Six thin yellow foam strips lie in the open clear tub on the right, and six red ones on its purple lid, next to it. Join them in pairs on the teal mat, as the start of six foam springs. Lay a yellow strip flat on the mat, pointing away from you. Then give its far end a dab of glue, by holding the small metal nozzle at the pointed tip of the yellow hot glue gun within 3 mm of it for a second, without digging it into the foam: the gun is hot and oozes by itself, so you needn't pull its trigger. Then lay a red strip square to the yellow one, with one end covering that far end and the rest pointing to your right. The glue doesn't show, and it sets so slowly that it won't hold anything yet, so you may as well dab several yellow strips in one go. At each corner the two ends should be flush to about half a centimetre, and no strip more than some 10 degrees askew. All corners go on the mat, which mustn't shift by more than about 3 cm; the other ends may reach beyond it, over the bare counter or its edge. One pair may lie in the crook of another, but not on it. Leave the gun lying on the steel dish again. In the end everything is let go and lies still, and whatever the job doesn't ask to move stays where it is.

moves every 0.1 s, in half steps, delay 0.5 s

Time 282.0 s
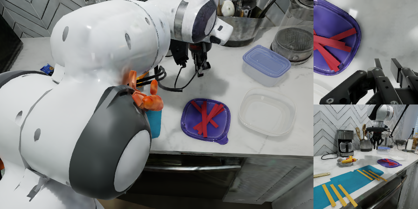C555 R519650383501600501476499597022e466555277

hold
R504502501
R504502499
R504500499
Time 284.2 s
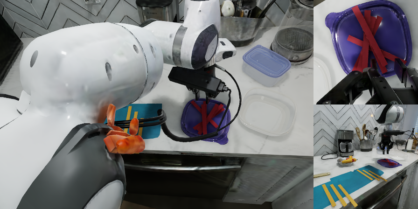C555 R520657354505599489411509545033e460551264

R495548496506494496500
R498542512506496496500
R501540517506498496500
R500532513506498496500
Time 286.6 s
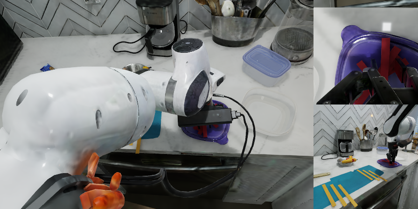C555 R520671339515599494401516505033e456549254

R500500500499498502470
R500500500499498502479
R500500500499498502488
R500500500499498502490
R475464523499502502490
R451428547501504503490
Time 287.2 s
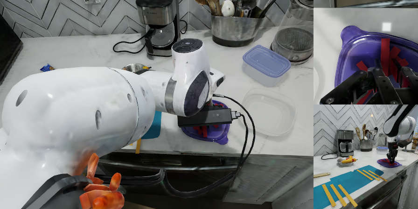C555 R520671339515599494401516505017e456549254

R415408584504520508490
R391402612507534511490
R383414619510548516490
R386428620508558520490
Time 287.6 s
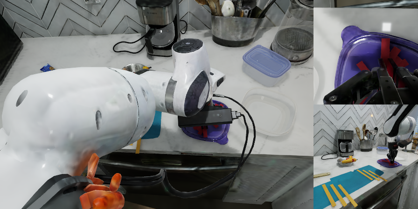C555 R520671339515599494401516504011e455549253

R410448599508556520490
R433464583507550517490
R469490549503536511490
R495506522499524508490
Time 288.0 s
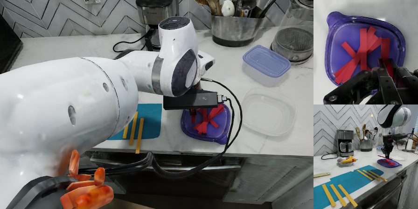C555 R509659349511599496401512512011e453549252

R505512510498516506490
R506512508496512505490
R505510510497510503490
R503508511497508503490
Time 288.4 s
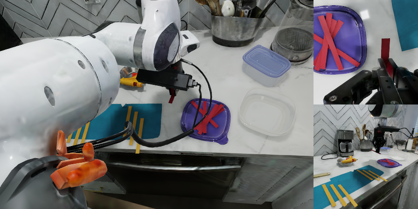C555 R495649362503600501406503535011e453549253

R503506511499506504490
R503506511499506504490
R503504511499506504490
R501502509
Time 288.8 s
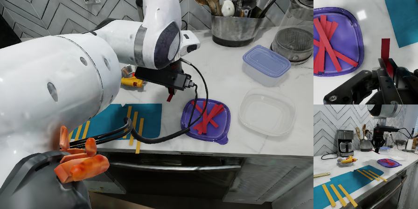C555 R495650363502600501408501540011e453549254

R500502506
R497500503
R497498501498500499491
hold
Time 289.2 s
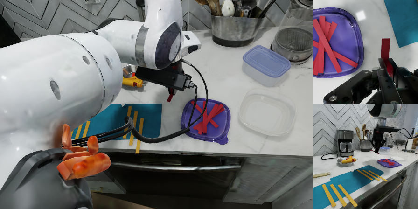C555 R495650363501600501409500541011e453549255

hold
R500500500
R500500500
hold
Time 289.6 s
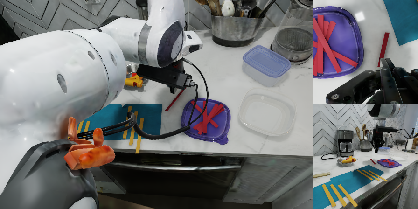C555 R496651364499600500410500543003e454549257

hold
R548518476497486497532
R595534454494472492532
R639552430490456486530
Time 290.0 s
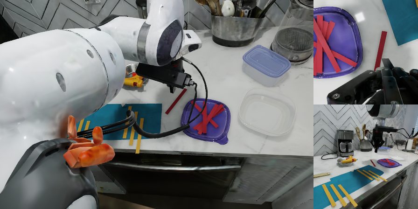C555 R495650364499600499410500543000e454549257

R662566419489446484521
R646574428491444482512
R623576442495446484500
R564566471499464489500
R517554493502482494500
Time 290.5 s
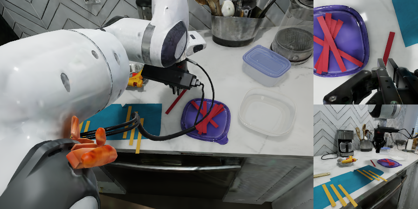C555 R499651363500600498408501540011e454550258

R492546506503490497500
R484542510503492497500
R484540510504492495500
R487538508504494495500
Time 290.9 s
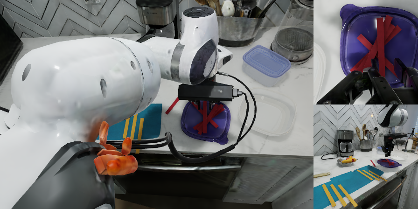C555 R523661350509599492402510516032e459550261

R489528507504496495500
R494518504504496495500
R497510503504496495500
R497506503504496495500
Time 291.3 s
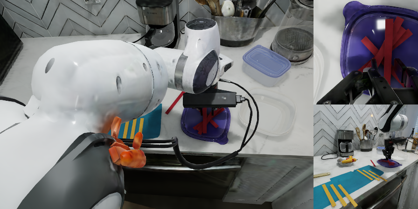C555 R524667350509599492401510513032e461551263

R497504503504496495500
R497504503504496495500
R497504501503498497500
R499502497
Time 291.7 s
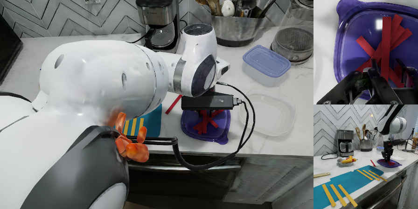C555 R522671351509599492401510512032e461551265

R499500496
R502496494
R501496496
R501496496
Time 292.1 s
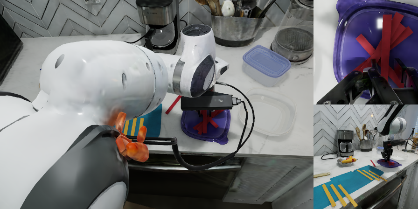C555 R522672351510599493401511511032e461551265

R499496497
hold
hold
hold
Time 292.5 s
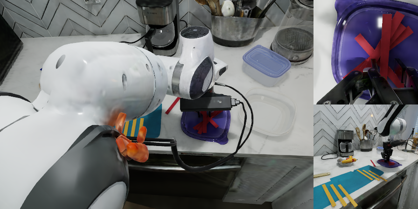C555 R522673351511599494401512510032e461551265

hold
hold
R500500500500500500468
R500500500500500500468
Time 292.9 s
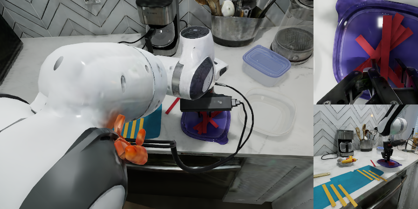C555 R522672351511599494401512511032e461551265

R500500500500500500471
R500500500500500500480
R500500500500500500489
hold
R476462515
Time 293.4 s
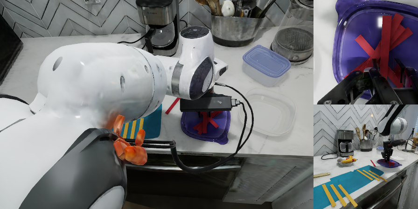C555 R522672351511599494401512511025e461551264

R452422530500504500500
R410402556503516505500
R377394577504528508500
R362406587508542515500
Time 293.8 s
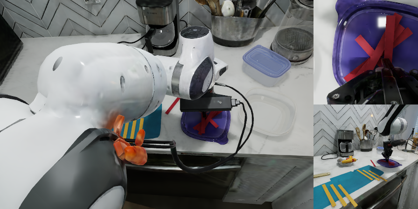C555 R522672351511599494401512511001e461551264

R362422587509552518500
R389444573507550517500
R415458558505546516500
R458480530502532513500
